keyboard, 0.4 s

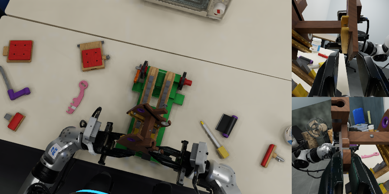R 18 647 45, -93 -18 33, 27 27 92, 7. L -32 668 56, 93 -33 -17, -27 -27 -93, 23. Camera 808, 0 97 26, 100 0 0

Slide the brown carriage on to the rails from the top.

R> x7 L> x23
